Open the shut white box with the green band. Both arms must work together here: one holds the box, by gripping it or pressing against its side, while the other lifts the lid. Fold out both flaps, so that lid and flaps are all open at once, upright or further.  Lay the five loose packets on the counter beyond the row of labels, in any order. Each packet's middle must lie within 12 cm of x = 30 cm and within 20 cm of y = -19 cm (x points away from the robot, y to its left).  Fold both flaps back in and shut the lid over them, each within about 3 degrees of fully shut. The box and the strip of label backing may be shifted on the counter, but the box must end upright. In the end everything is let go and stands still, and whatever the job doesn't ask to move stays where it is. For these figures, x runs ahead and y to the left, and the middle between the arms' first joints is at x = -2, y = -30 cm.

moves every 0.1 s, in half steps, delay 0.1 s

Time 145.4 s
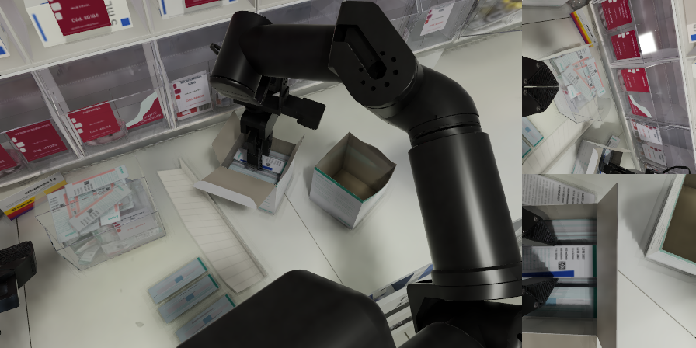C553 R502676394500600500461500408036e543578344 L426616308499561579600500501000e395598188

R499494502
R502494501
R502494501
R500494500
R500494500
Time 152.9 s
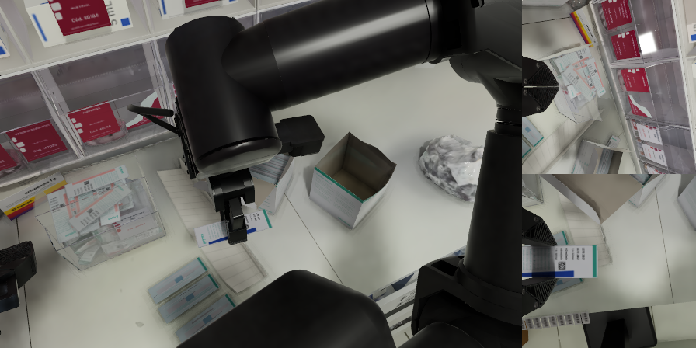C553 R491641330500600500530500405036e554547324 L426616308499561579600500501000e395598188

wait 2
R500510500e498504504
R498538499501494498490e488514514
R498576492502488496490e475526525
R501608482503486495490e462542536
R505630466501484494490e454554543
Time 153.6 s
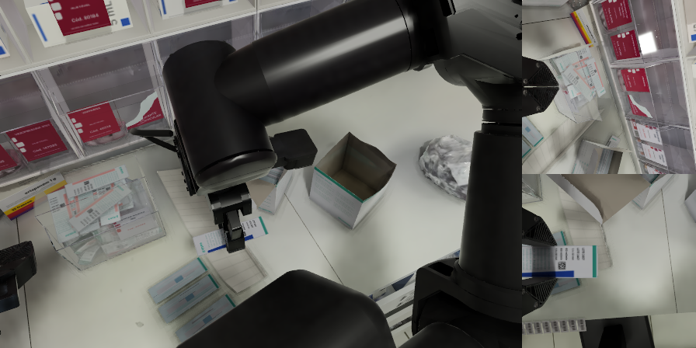C553 R489654329500600503536503407036e550552328 L426616308499561579600500501000e395598188

R510640448497482496490e451564544
R518640434495482497490e452572542
R525630425495484497490e454576539
R528612420494488499490e458574532
R528592424492490498490e466566525
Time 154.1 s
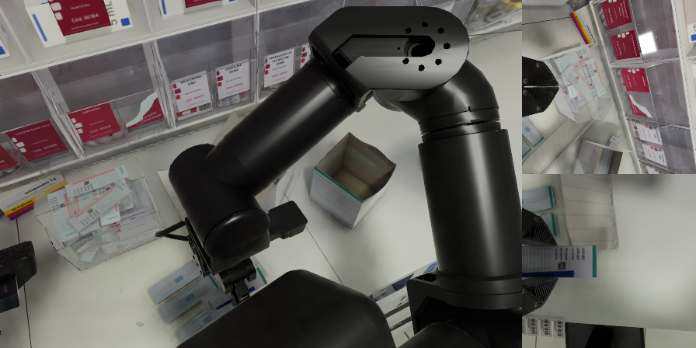C553 R491686315499600503548503413036e539567337 L426616308499561579600500501000e395598188

R526566439494492499490e474552518
R518540459e485534510
R511518481e494514503
R504506493
R504502497
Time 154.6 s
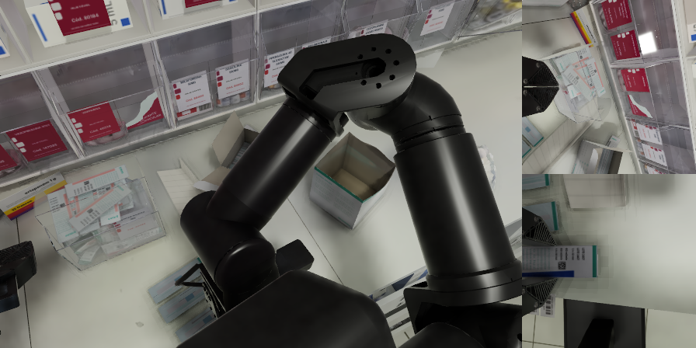C553 R494695306500600500551500414036e535576340 L426616308499561579600500501000e395598188

hold
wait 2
R502512501
R500522500
R502516501500500500514
R500506500500500500509e502514505
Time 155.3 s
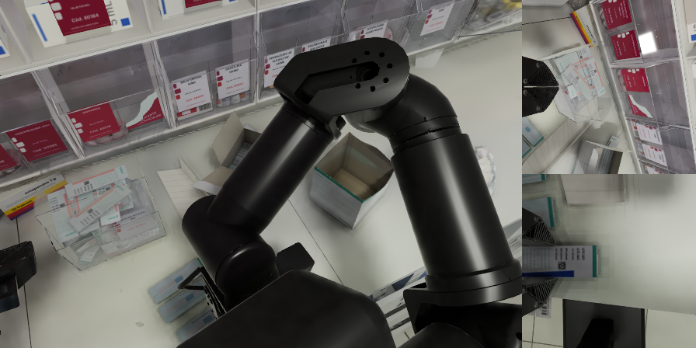C553 R495697306500600500552500414037e534577341 L426616308499561579600500501000e395598188

R499502502500500500507e502510505
hold
hold
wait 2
R498476499
R498454499
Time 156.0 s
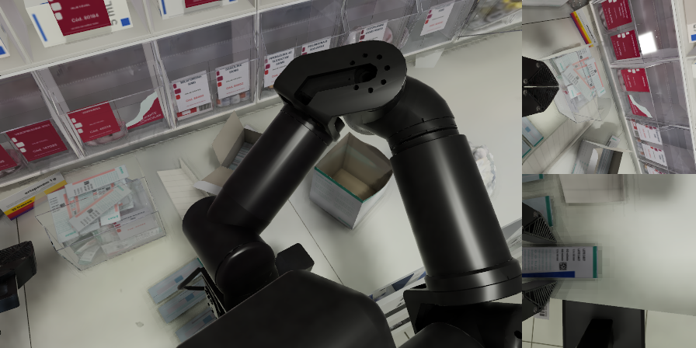C553 R495696306500600500551500414044e536577341 L426616308499561579600500501000e395598188

R490436522499510502495
R488430543497518501495e546472503
R480426557497522501490e548476504
R478426557496524503492
R475426562496524503489
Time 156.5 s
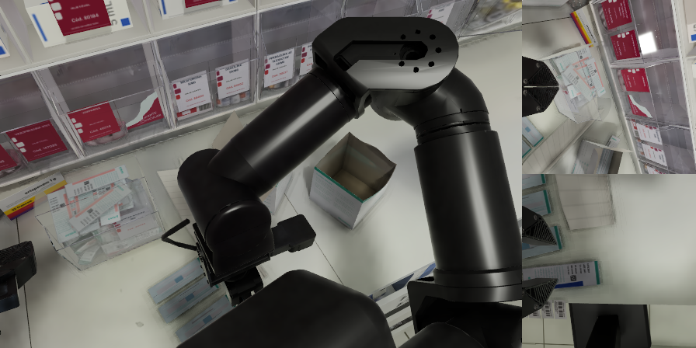C553 R493679315501600497539497408035e544570341 L426616308499561579600500501000e395598188

R478426565497524501493
R476426569499524502490
R475426571498524504492
R475426575496524503489
R477426576497524501492e496462475
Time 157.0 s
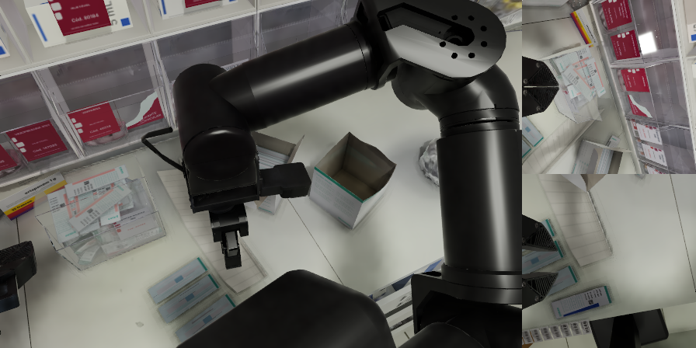C553 R488661332500600493519493402022e548565338 L426616308499561579600500501000e395598188

R474426577497524501489e486458467
R475426587500522500492
R476428590498524499492
R474430586497524501495e460478469
R473432588497524501490e448476462
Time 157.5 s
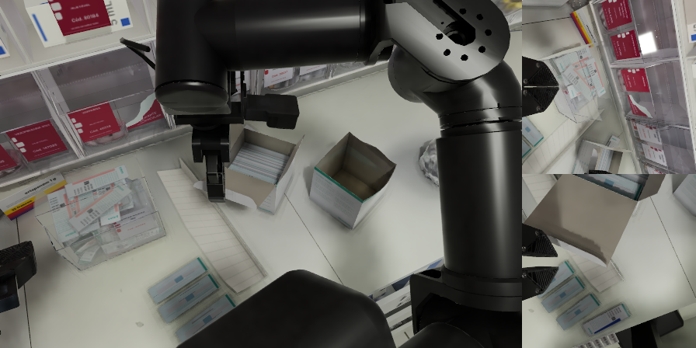C553 R481643352498599488499488401008e543560333 L426616308499561579600500501000e395598188

R478428602501524498492
R487460561501514498500
R497492521
hold
hold
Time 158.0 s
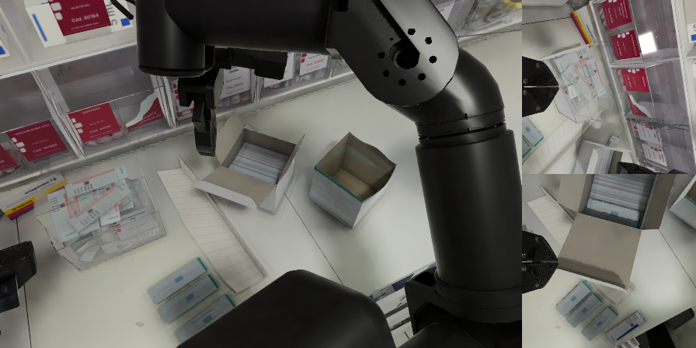C553 R479633365497599488488488401000e536560330 L426616308499561579600500501000e395598188

hold
R518538530497510501500e507520520
R564622592492532502500e526564560
R621696634488550500500e544602586
R628680608491546495500e541594570
R571590545494522494500e519548531
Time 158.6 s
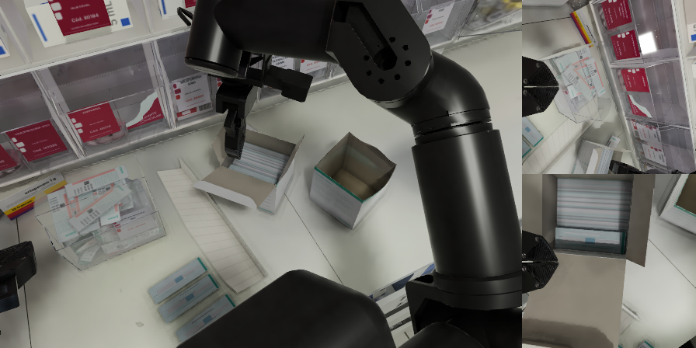C553 R496663385493599485463484409000e540569339 L426616308499561579600500501000e395598188

R512520507
R497500501
hold
hold
R500510496
R501518494
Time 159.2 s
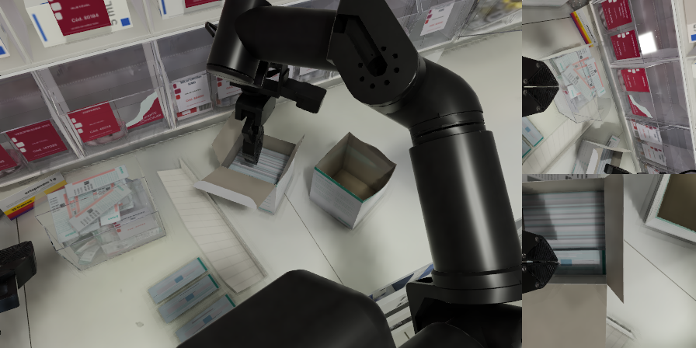C553 R498666386493599484461483410000e542575342 L426616308499561579600500501000e395598188

R499516493
R497514494
R497514494
R498514492
R497510494
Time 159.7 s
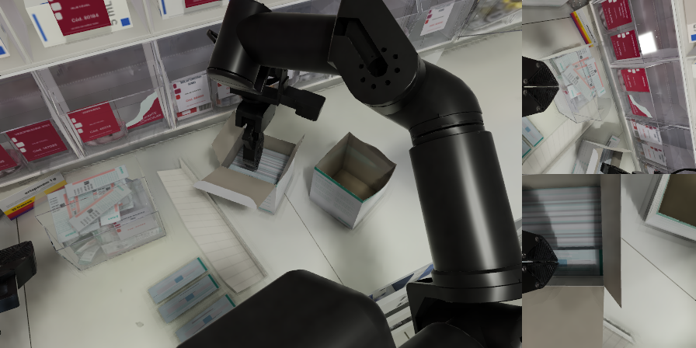C553 R498670385493598484461483410000e542576343 L426616308499561579600500501000e395598188

R498510495
R497510496
R498512495
R497510496
R497508496
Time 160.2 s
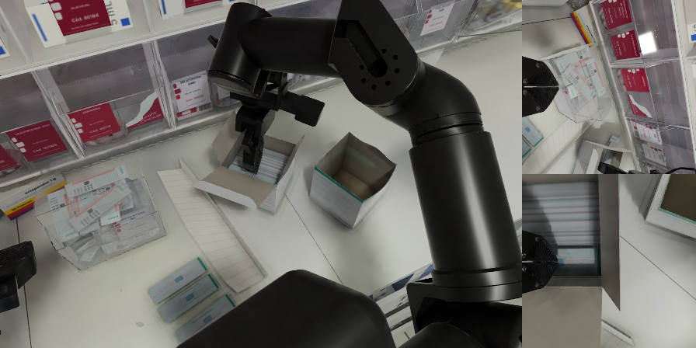C553 R498672384493598484461483410000e543577344 L426616308499561579600500501000e395598188

R499506497
R499506497
R497506496
R497506496
R496506498
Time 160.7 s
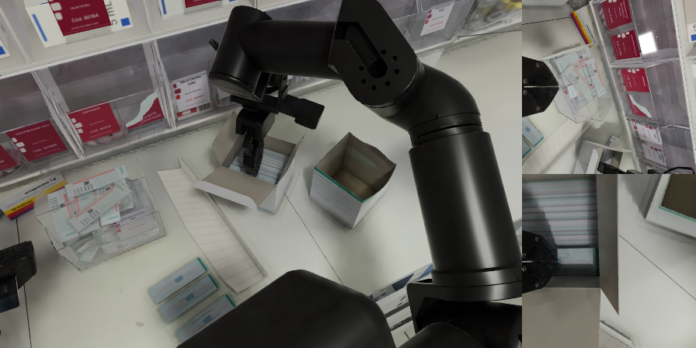C553 R498674384493598484461483410000e543578344 L426616308499561579600500501000e395598188

R497506496
R497504496
R496504498
R498506499
R498506499
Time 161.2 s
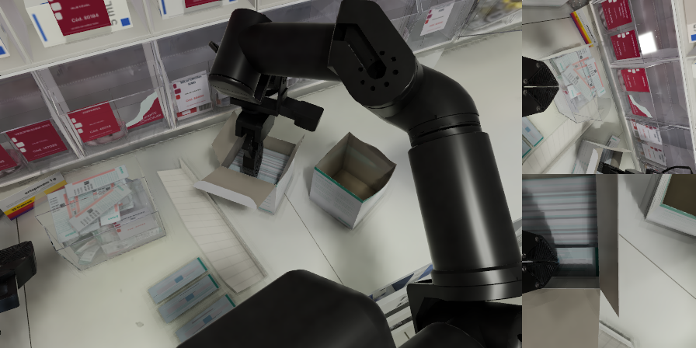C553 R498675384493598484461482410000e543578344 L426616308499561579600500501000e395598188

hold
R498502499
R498504499
R498504499
R498504499
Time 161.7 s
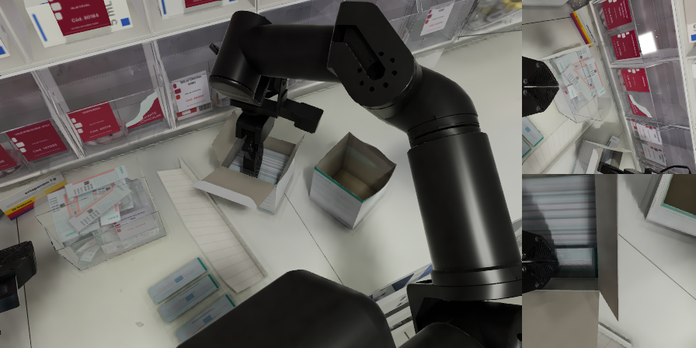C553 R498676384493598484461483410000e543579344 L426616308499561579600500501000e395598188

R498504499
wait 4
R500502500
R503502504
R507500513
R511500522
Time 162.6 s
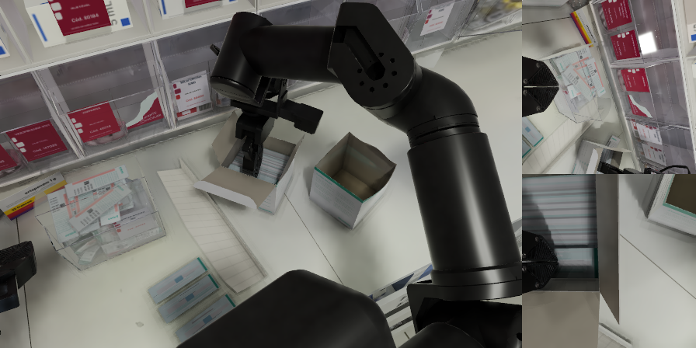C553 R498676385492598483462482410000e543579345 L426616308499561579600500501000e395598188

R509502516
R508502514
R509500516
R509500516
R508500515
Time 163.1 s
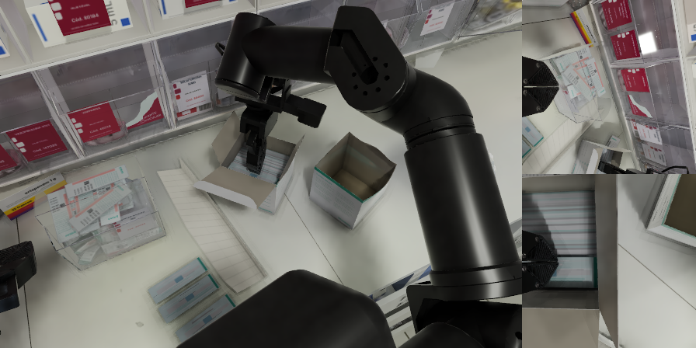C553 R500677389493598483461482410000e542581345 L426616308499561579600500501000e395598188

R508498515
R509498516
R505500512
R506500510
R506498510
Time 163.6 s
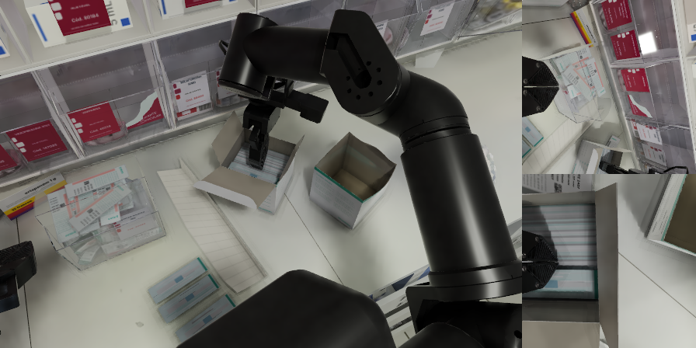C553 R501677392493598483461482410000e541582345 L426616308499561579600500501000e395598188

R507498513
R505498512
R503500506
R501492503512500495500
R502484501521500491500
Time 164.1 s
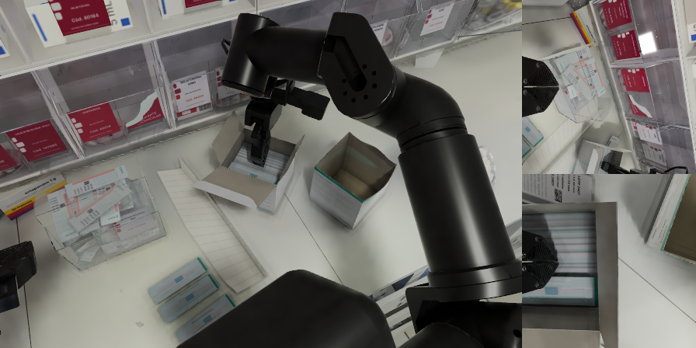C553 R503677394495599487461486409000e541582345 L426616308499561579600500501000e395598188

R495478493520498493514e518476496
R493482492520498493512e517482498
R491492488511500497540
R493496492503500499538
R501500498500500500528
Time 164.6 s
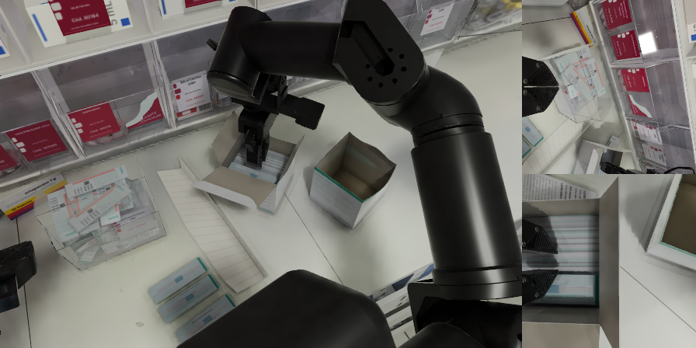C553 R501675393500600501461500408034e544578344 L426616308499561579600500501000e395598188

R501502498500500500512
hold
hold
hold
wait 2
R497498494500500500460
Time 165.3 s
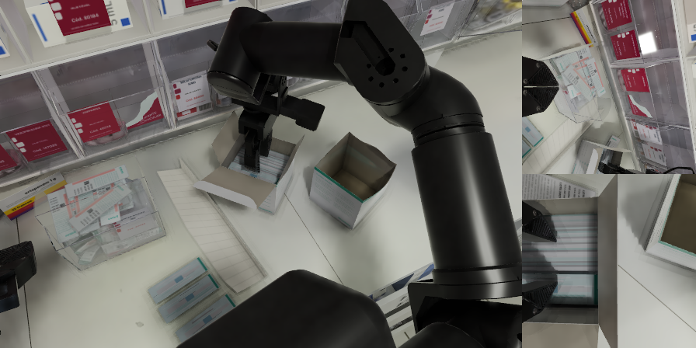C553 R502675393500600501461500408046e544578344 L426616308499561579600500501000e395598188

R495496488500500500460
R494494485500500500464
R493494487500500500483
R493496487
R495498488
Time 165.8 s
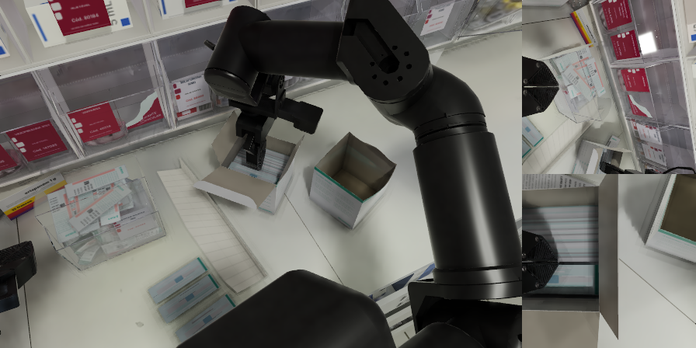C553 R500674390500600500461500408000e544577344 L426616308499561579600500501000e395598188

R497498489e492486493
R496498491e491486491
R501498498
R500500496
R500500496
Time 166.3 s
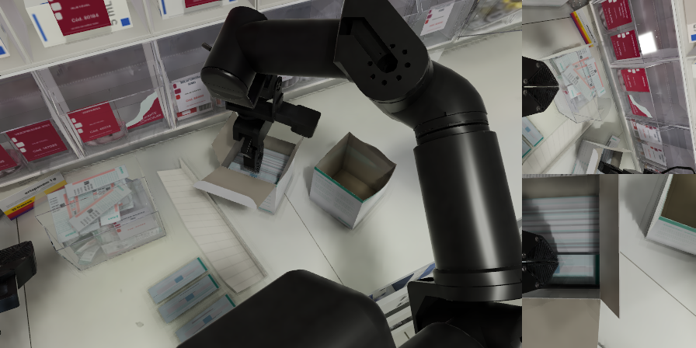C553 R499674387500600500461500408000e544576343 L426616308499561579600500501000e395598188

R497500496
R497500496
R498500495
R498502495
R497502496
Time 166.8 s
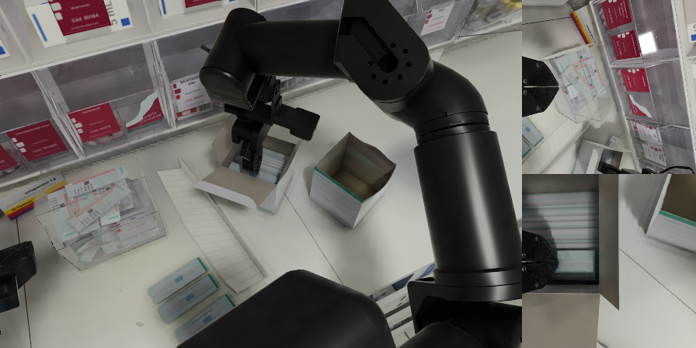C553 R498675386500600500461500408000e544575343 L426616308499561579600500501000e395598188

R497502496
R498502495e494492494
R500502496e492492493
R504500502
R502502501
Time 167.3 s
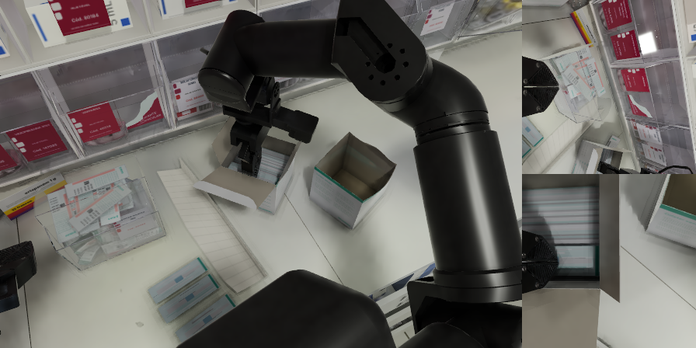C553 R498675385500600500461500408000e543574343 L426616308499561579600500501000e395598188

R500504500
R502506501
R502508501
R502508501
R502506501
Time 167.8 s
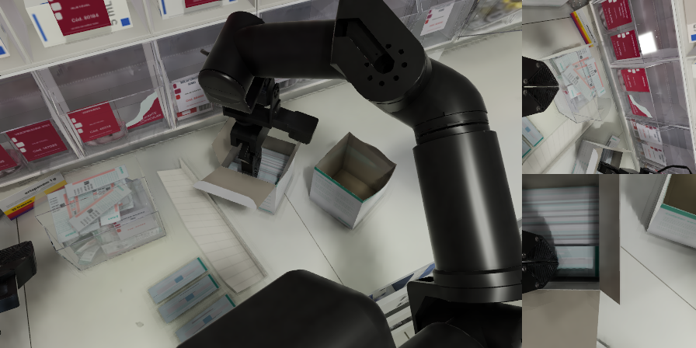C553 R498676385500600500461500408000e543575343 L426616308499561579600500501000e395598188

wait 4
R502500501
R503502504
R506502510
R508502514
R506502510
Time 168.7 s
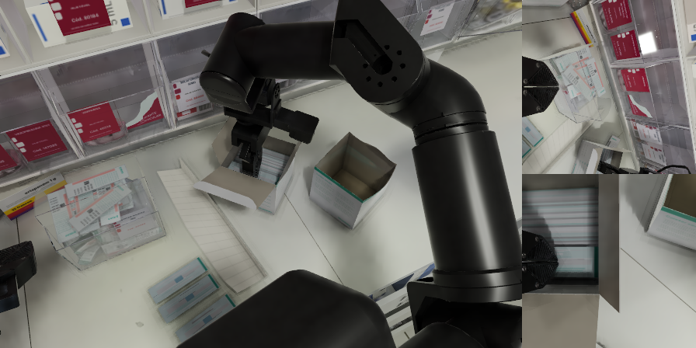C553 R499676386500600500461500408000e543575343 L426616308499561579600500501000e395598188

R506502510
R506502510
R506502510
R506502510
R508502511
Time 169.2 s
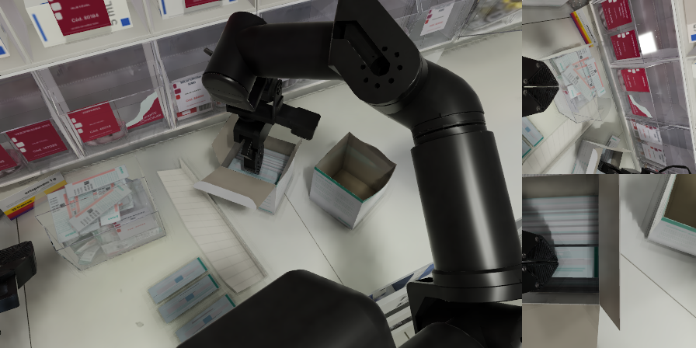C553 R499676389500600500461500408000e543576343 L426616308499561579600500501000e395598188

R507502508
R505502507
R505502507
R505502507
R505502507
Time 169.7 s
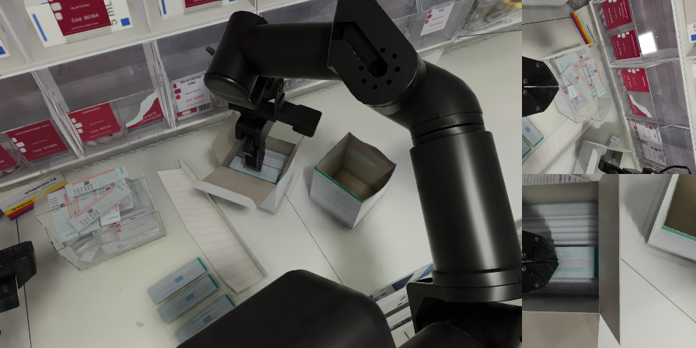C553 R500676390500600500461500408000e543576343 L426616308499561579600500501000e395598188

R506504506
R506504506
R506502506
R506502506
R504502505
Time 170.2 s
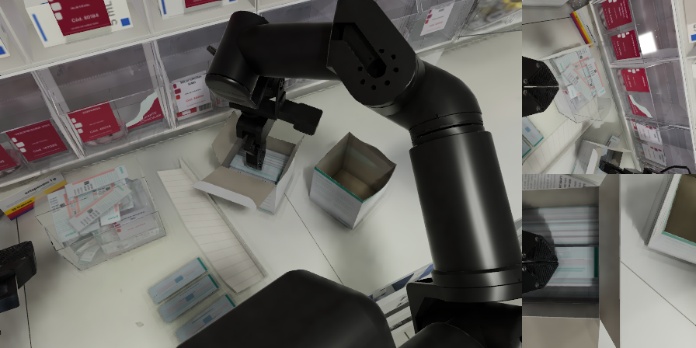C553 R501676391500600500461500408000e542576343 L426616308499561579600500501000e395598188

R504504505
R506504506
R506502506
R506502506
R506504506
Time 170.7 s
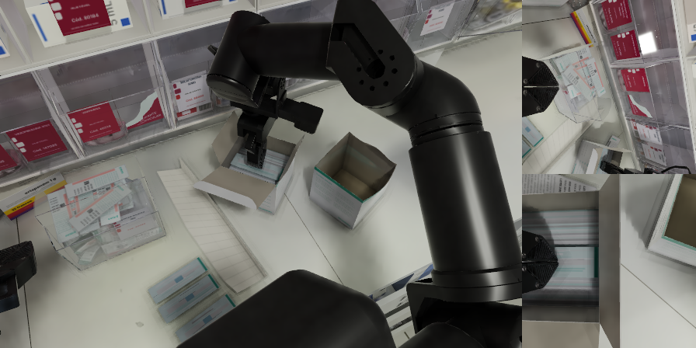C553 R501676392499600500461500408000e542577343 L426616308499561579600500501000e395598188

R504504505
R504502502
R504502502
R504502502
R500500500
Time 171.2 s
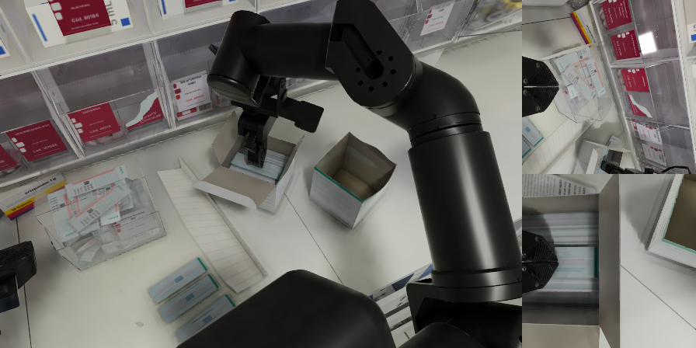C553 R501676393500600500461500408000e542577343 L426616308499561579600500501000e395598188

hold
hold
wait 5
R498494499
R496488498
R497488501499500502540
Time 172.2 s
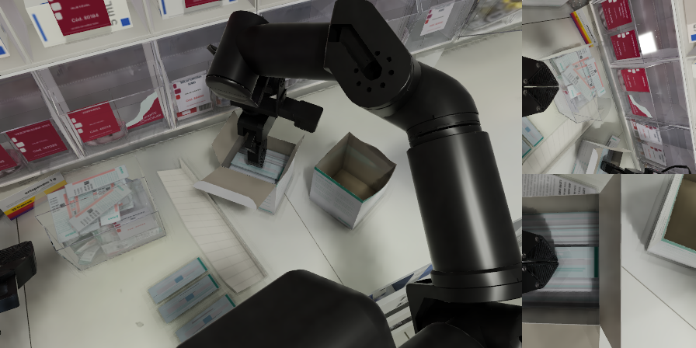C553 R501676392500600500461500408000e542577343 L426616308499561579600500501000e395598188

R498492504501500503540
R498496504502500501539
R496496503502500501521
R496496503502500501509
R497496501
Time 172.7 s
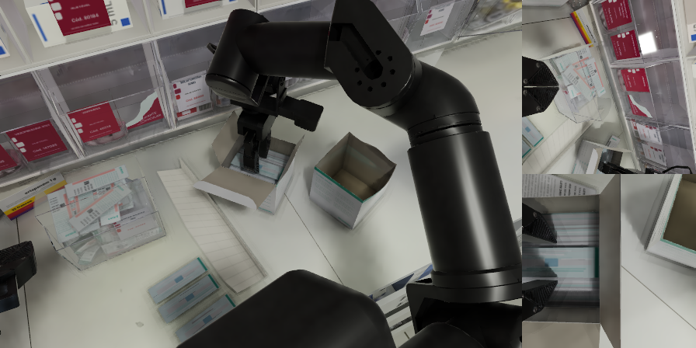C553 R501675393500600500461500408045e542576343 L426616308499561579600500501000e395598188

R497496501
hold
hold
R498504499
R500508500
R500512500
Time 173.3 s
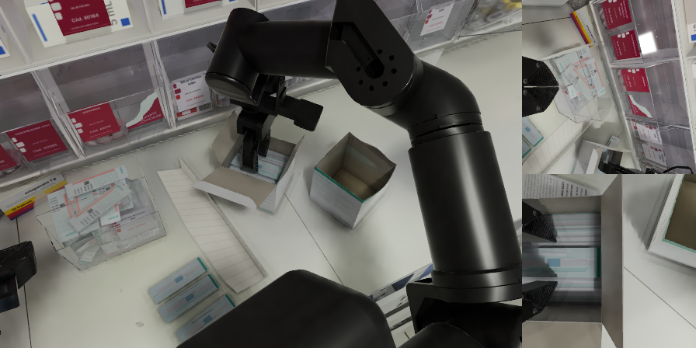C553 R501675393499600501461501408045e542576343 L426616308499561579600500501000e395598188

R501512498
R501512498
R500508500
R501508498
R500508500
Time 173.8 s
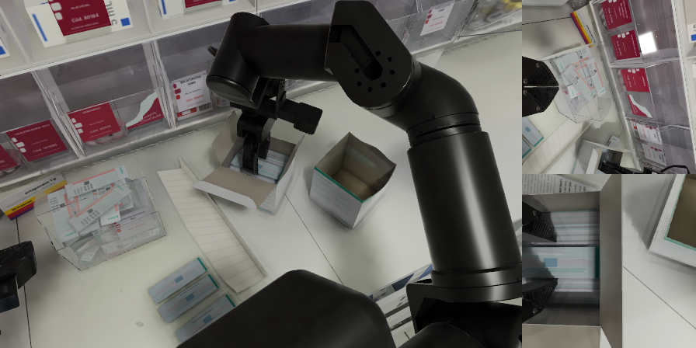C553 R501677393500600501461501408045e542577344 L426616308499561579600500501000e395598188

R500508500
R500508500
R500506500
R500506500
R500506500
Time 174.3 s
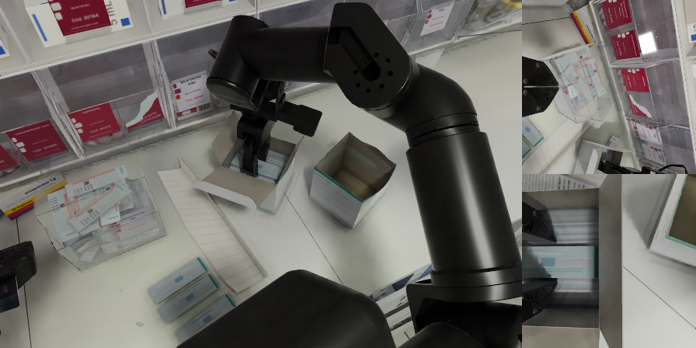C553 R501679393500600501461501408045e542578344 L426616308499561579600500501000e395598188

R502504501498500499481
R502502501498500499481
R502502501500500500485e504506505
R504504500500500500491e507506504
R503504499500500500491
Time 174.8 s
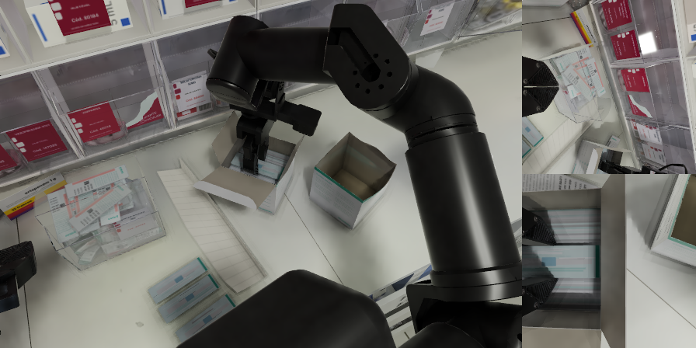C553 R500679393499600500461500408036e542579344 L426616308499561579600500501000e395598188

R503504499501500498491
R504496497
R506490497
R505492498
R504496502
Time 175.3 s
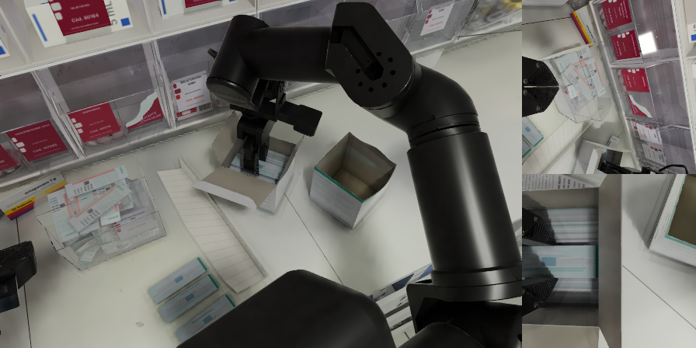C553 R501678392500600501461500408036e542578344 L426616308499561579600500501000e395598188

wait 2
R502496501
R502494501
R499492502
R499492502
R499492502
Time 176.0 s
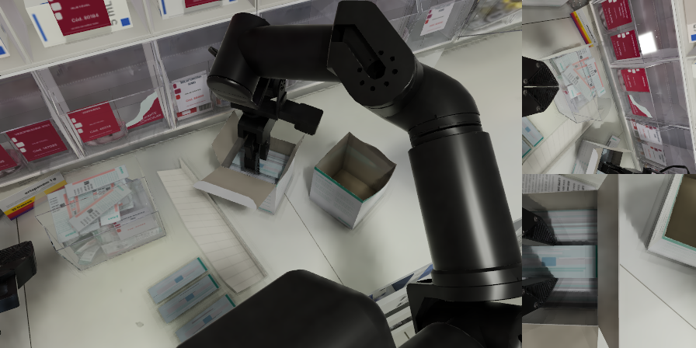C553 R501677392500600500461500408036e543578344 L426616308499561579600500501000e395598188

R499492502
R499492502
R499494502
R499494502
R499492502
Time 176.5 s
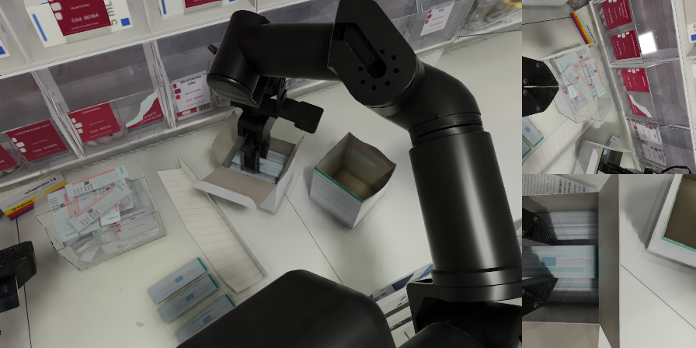C553 R501676392500600500461500408036e543577344 L426616308499561579600500501000e395598188

R499492502
R499492502
R501492503
R501492503
R501492503
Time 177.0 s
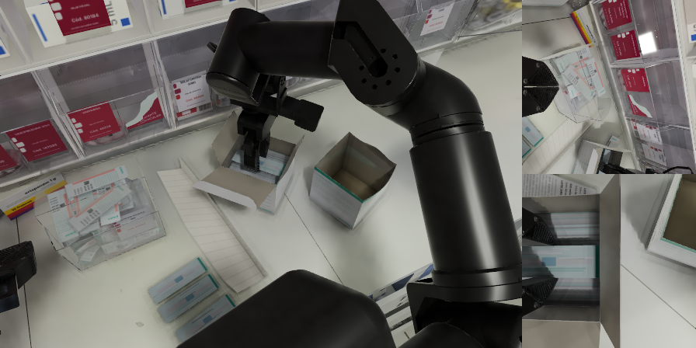C553 R501675392500600500461500408036e543576343 L426616308499561579600500501000e395598188

R499492502
R499492502
R501492503
R501492503
R501492503
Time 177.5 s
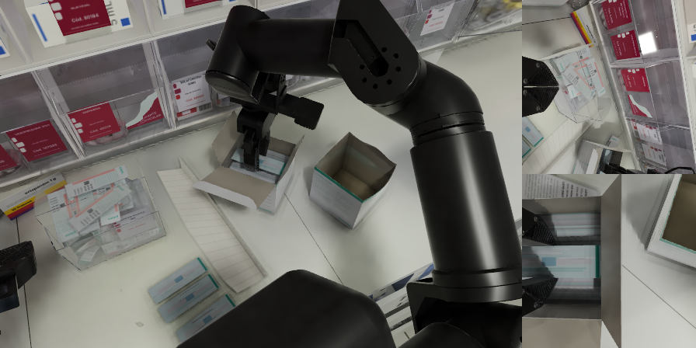C553 R501674392500600500461500408036e543576343 L426616308499561579600500501000e395598188

R501492503
R501492503
R501492503
R501494503
R501494503
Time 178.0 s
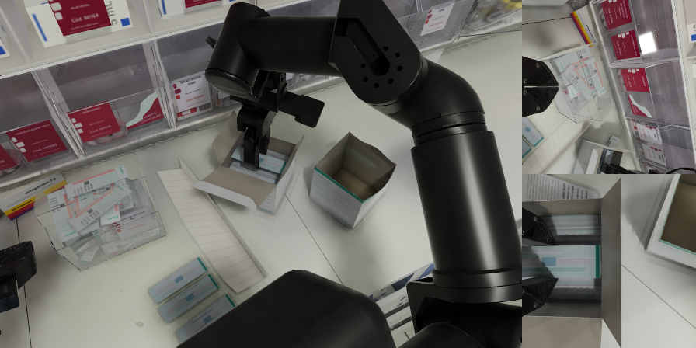C553 R501672392500600500461500408036e543575343 L426616308499561579600500501000e395598188

R501492503
R501492503
R499492502
R499492502
R501492503
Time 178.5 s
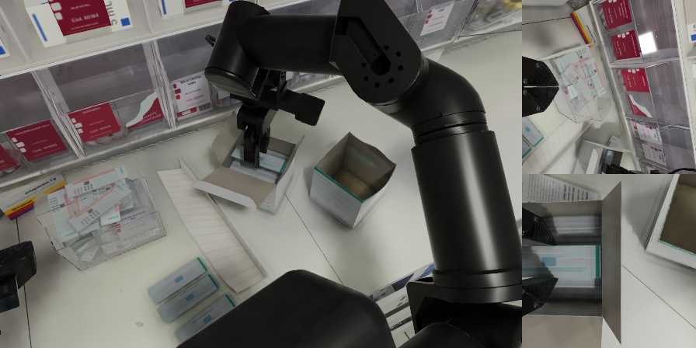C553 R501671392500600500461500408036e543575343 L426616308499561579600500501000e395598188

R501492503
R502494501
R502494501
R502492501
R502492501
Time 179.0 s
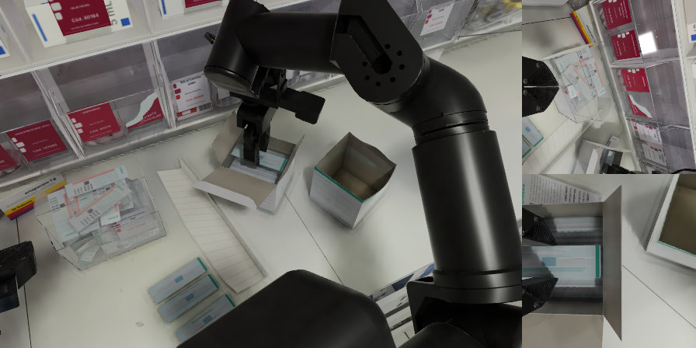C553 R501670392500600501461500408036e543574342 L426616308499561579600500501000e395598188

R501494503
R502494501
R501492503
R499492502
R499494502
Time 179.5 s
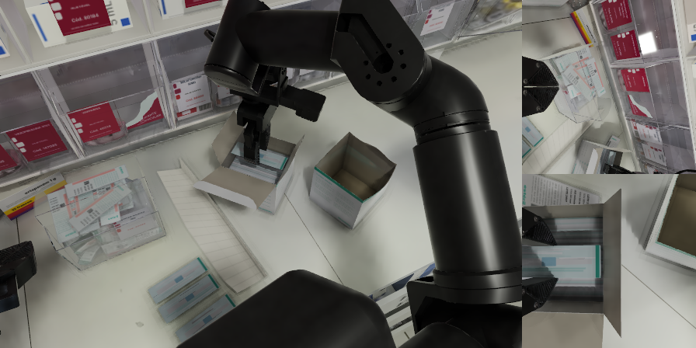C553 R501669392500600500461500408036e543573342 L426616308499561579600500501000e395598188

R501492503
R501492503
R501492503
R502492501
R501492503
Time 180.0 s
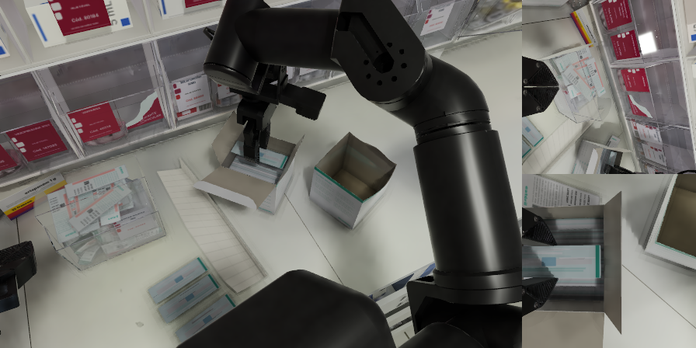C553 R501667392500600500461500408036e543573342 L426616308499561579600500501000e395598188

R499494502
R502494501
R502492501
R502494501
hold
